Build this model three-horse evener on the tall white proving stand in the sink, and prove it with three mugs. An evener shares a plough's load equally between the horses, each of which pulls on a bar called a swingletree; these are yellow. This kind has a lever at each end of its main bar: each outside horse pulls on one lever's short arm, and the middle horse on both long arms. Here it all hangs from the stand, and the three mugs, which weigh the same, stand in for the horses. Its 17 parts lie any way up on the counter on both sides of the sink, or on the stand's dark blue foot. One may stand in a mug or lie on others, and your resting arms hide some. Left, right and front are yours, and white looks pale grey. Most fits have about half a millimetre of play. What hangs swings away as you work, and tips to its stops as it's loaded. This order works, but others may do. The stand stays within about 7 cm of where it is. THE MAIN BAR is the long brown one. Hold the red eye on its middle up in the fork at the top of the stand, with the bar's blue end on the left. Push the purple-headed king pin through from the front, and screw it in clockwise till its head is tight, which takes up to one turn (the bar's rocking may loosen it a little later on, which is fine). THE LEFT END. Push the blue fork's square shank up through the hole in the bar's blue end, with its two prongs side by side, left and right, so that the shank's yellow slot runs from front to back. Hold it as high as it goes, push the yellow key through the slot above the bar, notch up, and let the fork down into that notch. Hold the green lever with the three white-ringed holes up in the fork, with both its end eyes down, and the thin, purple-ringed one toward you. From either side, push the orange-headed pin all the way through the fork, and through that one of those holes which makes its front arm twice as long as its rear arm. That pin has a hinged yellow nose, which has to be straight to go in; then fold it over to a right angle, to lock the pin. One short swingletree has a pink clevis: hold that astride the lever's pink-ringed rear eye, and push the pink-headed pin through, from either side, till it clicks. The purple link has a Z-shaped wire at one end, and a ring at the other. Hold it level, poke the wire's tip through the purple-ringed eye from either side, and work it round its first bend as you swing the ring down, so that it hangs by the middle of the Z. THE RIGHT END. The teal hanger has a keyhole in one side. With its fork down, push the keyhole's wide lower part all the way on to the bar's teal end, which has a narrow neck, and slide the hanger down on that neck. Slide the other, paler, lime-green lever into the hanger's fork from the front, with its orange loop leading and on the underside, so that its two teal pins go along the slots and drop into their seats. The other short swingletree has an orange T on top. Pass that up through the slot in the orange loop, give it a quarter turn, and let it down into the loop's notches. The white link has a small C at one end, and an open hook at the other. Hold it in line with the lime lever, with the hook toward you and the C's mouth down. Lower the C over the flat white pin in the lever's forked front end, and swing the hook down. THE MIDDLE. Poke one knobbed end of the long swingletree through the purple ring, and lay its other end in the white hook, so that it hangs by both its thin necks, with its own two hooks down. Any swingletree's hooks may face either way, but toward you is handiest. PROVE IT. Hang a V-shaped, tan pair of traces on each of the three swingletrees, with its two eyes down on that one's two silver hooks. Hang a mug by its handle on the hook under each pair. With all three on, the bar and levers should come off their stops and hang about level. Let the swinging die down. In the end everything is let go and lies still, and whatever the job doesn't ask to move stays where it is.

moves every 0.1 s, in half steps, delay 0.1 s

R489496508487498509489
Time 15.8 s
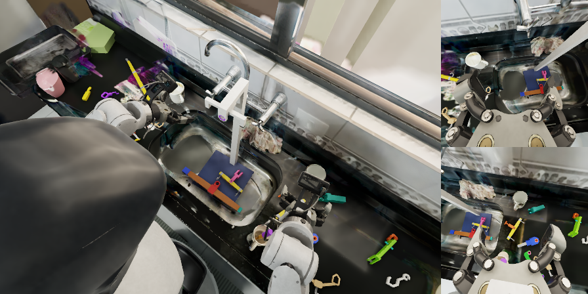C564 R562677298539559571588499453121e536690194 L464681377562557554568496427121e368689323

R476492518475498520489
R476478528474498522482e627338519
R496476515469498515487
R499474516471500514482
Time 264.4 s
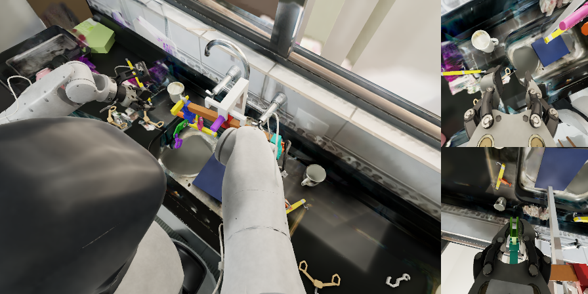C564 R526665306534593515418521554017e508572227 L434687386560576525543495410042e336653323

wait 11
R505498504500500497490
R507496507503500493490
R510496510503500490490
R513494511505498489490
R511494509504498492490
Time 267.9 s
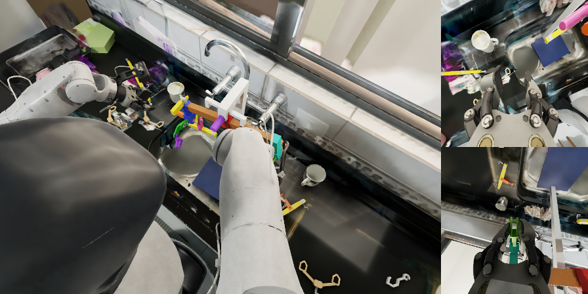C564 R526666306536592512420524554017e507573228 L434687386560576525543495410042e336653323

R505494504481506508490
R506494505483506507490
R509492509485506506490
R510490510485506506490
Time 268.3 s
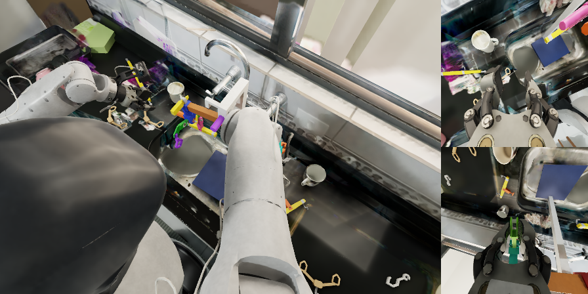C564 R525665305529596497420525555017e506575235 L434687386560576525543495410042e336653323

R511490512484506505490
R511494509493504500490
R510500507
R510502503
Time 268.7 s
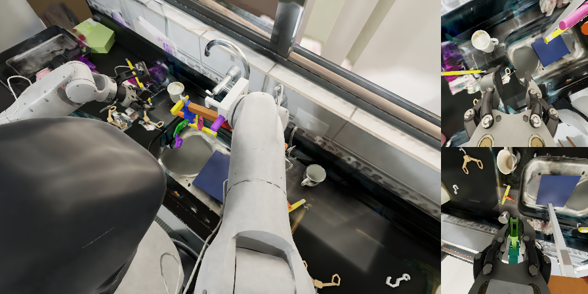C564 R525664306523596487421527555017e505577241 L434687386560576525543495410042e336653323

R508502501
R507500503
R507498503
R508498504
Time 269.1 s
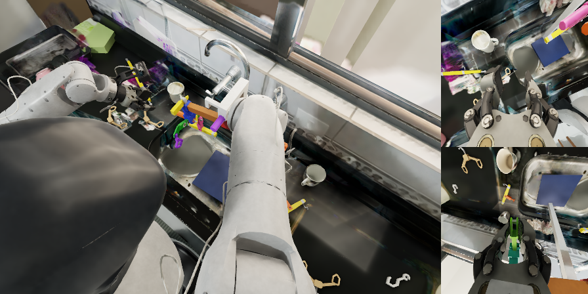C564 R525665305524596487421527555017e505577241 L434687386560576525543495410042e336653323

R508496504
R508496504
R508496504
R508496504
R508496504
R508496504
R508496504
R508496504
R508496504
R508496504
R508496504
R508496504
R508496504
R508496504
R508496504
R508496504
R503498500501498504490
R499498498500498510490
R499502498504496509490
R499508498508496504490
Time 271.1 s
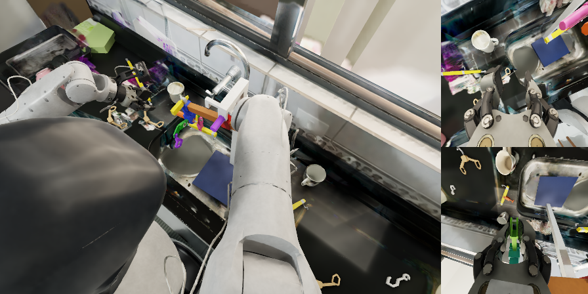C564 R525665305520597488419523554017e507577240 L434687386560576525543495410042e336653323

R500512500514496495490
R503512500519494489490
R504512502521494488490
R502510503521496488490
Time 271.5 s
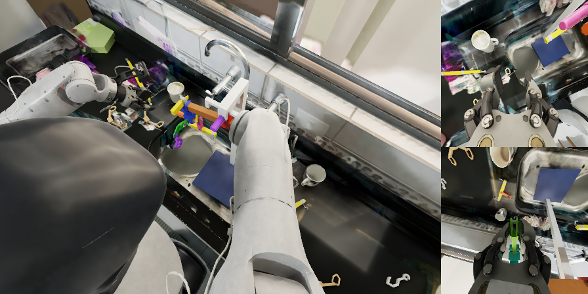C564 R526668305525597500419521554017e509576235 L434687386560576525543495410042e336653323

R501510502519496489490
R503508500517496490490
R500502500509496496514
hold
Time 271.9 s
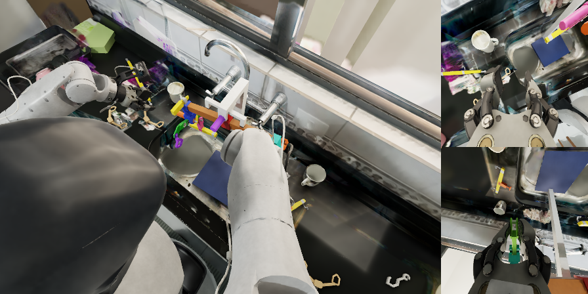C564 R527671306532594513419520555017e510574230 L434687386560576525543495410042e336653323

R497498500500500500496
R496498501500500500489
R496498501500498500492
hold
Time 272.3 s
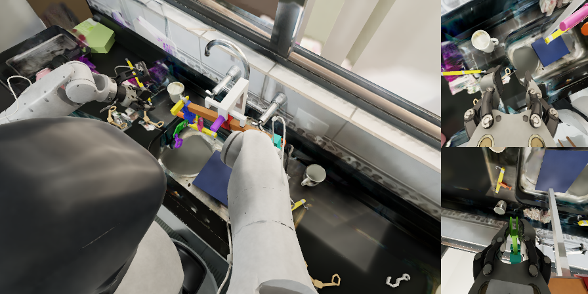C564 R527670306532594513419520555018e510574229 L434687386560576525543495410042e336653323

hold
hold
R498500501500500500510
R500500500500500500510
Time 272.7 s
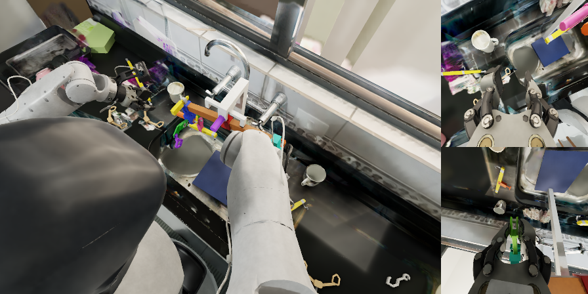C564 R527670306532594513419520555019e510574229 L434687386560576525543495410042e336653323

R500500500500500500507
hold
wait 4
R493478497
R488458494
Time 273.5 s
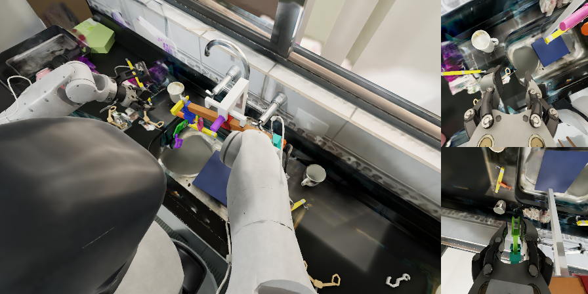C564 R526670305532594513419520555027e509574228 L434687386560576525543495410042e336653323

R486444498
R488444497
R493466500
R498488501
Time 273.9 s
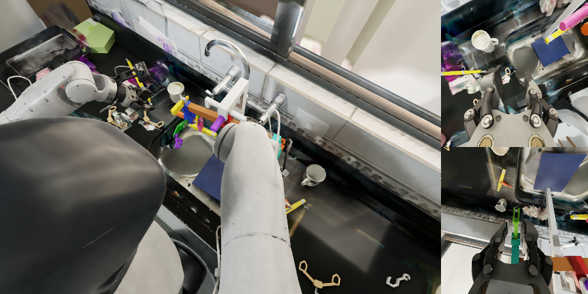C564 R524660304532594513419520555027e506571224 L434687386560576525543495410042e336653323

hold
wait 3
R504508472503506500500
R509516444508514501500
R513520429510518503500
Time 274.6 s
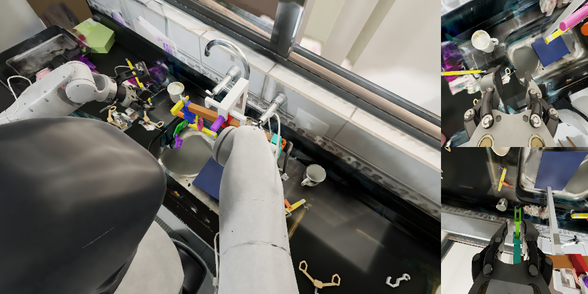C564 R524661301533593514420519557027e506571221 L434687386560576525543495410042e336653323

R507512455506510501500
R512528469504510502505
R520548470506514505505
R519556464503514508500e514504495
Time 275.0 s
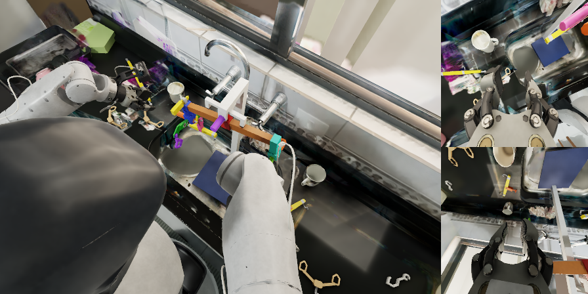C564 R527666293533593516426515565030e509571213 L434687386560576525543495410042e336653323

R518560474500514507500e514506512
R527564483499514506500
R527572486499514508500
R515550489500510507500
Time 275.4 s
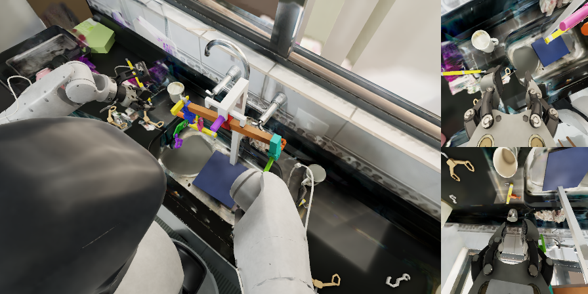C564 R531678289531594515432511572031e514573215 L434687386560576525543495410042e336653323

R514550492499510508500
R523560498497512510500
R529572496495512511500
R518546497497508507500
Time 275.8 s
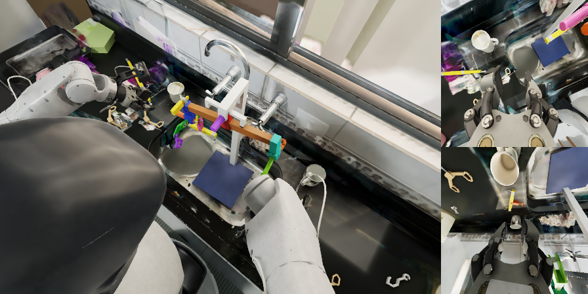C564 R536688288527595512437508577031e520576221 L434687386560576525543495410042e336653323

R517546500496508508500
R524556510495510511500
R530570508494512512500
R520546503494508509500
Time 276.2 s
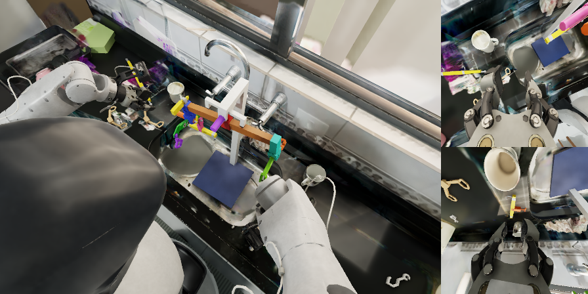C564 R540699290522597508441506581031e527582228 L434687386560576525543495410042e336653323

R519546506493508507500
R527556513493510510500
R528566512491510511500
R522548506493506507500
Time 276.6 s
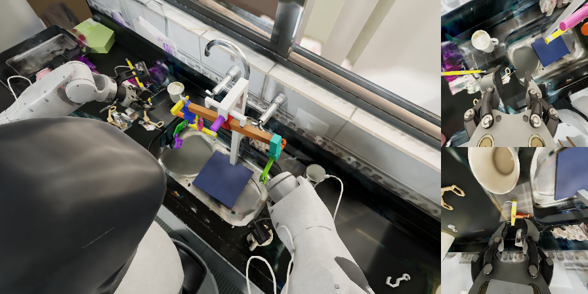C564 R545708292515599503446506584031e532589235 L434687386560576525543495410042e336653323

R516538505495506506500
R517536507495506506500
R516534505495504506500
R514530505496504505500
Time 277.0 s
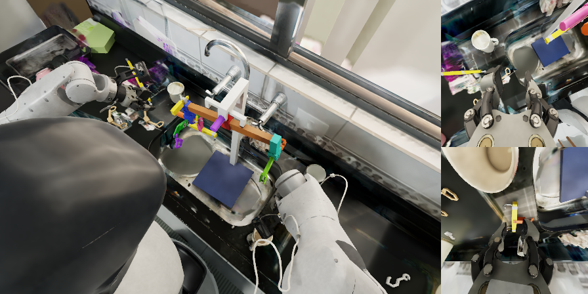C564 R548716294511599498449507586031e535596241 L434687386560576525543495410042e336653323

R511524505
R507518503497502502500
R506516501
R508514501498502501500
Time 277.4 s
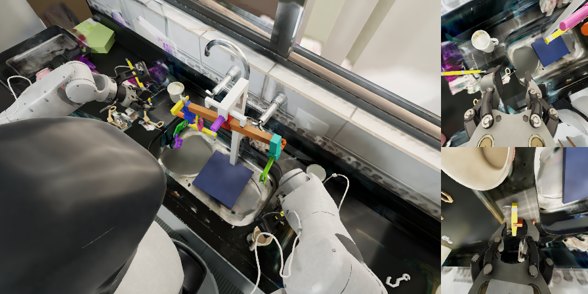C564 R550720295508600497450507587031e537600244 L434687386560576525543495410042e336653323

R507514500497502502500
R507514503498502504500
R506512501
R504508499
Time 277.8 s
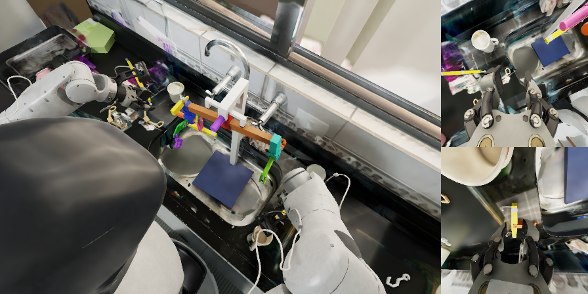C564 R551722295506600495451507587031e538602245 L434687386560576525543495410042e336653323

hold
hold
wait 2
R500522497
R500542497
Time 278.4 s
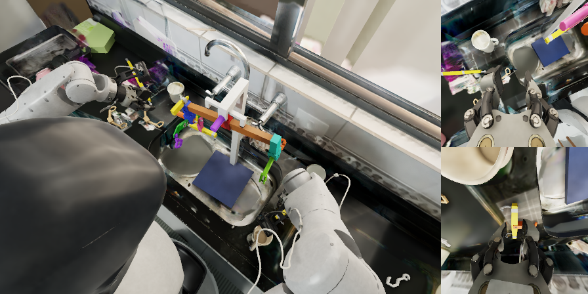C564 R552723295506600495451507587031e538604246 L434687386560576525543495410042e336653323

R499542496
R500530497
R500516500
R500510500
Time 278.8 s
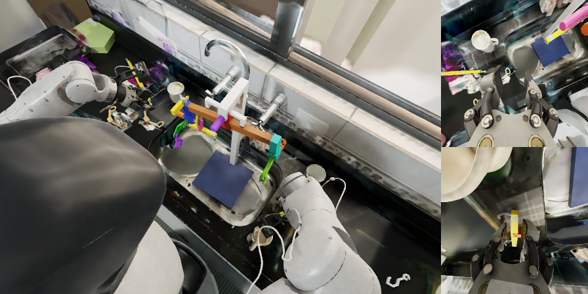C564 R552730295506600495451507587031e540608247 L434687386560576525543495410042e336653323

R500506500
R500506500
R500504500500502500484
R500502500500502500484
